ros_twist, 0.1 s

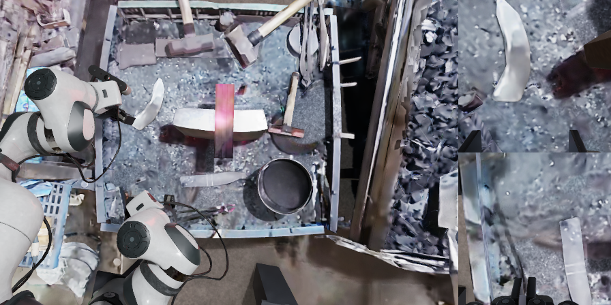R 350 148 284, 0 0 -100, 100 8 0, 8. L 640 373 285, 7 -6 -100, -35 -94 4, 78. Camera 506 -10 1160, 8 1 -100, 17 -99 0

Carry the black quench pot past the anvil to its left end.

right_twist: {linear: {x: -0.011, y: 0.139, z: -0.109}, angular: {x: 0.00, y: 0.00, z: 0.00}}
right_gripper: {position: 0.000}
left_twist: {linear: {x: 0.000, y: 0.000, z: 0.000}, angular: {x: 0.00, y: 0.00, z: 0.00}}
left_gripper: {position: 0.078}
